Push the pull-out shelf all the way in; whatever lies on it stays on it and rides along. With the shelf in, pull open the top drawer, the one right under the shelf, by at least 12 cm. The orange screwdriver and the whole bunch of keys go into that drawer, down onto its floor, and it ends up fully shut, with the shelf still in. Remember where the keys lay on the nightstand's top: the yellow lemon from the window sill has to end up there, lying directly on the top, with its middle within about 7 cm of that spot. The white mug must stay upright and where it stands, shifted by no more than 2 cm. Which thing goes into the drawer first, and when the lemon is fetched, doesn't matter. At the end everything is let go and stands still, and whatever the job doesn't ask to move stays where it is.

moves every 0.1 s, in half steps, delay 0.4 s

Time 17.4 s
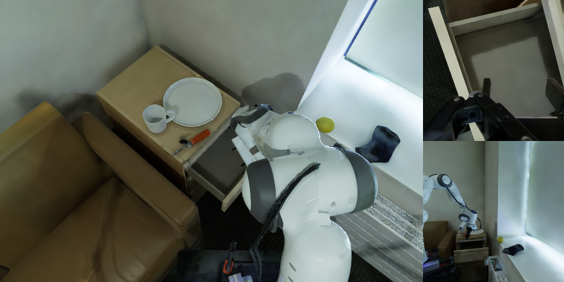C563 R519768372462593504449476582061e536623292

R421510582494492462500
R438510574495494466500
R459510559493496473500
R477510545495496477500
R495510530495498483500
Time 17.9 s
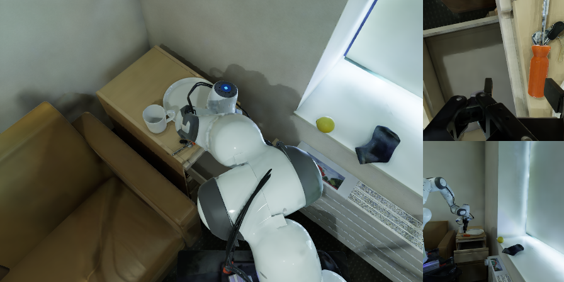C563 R491762387487599503439490578062e518629291

R508508517495498489500
R515506507494500491500
R517504500494500491500
R518502496494500494500
R517502495494500494500
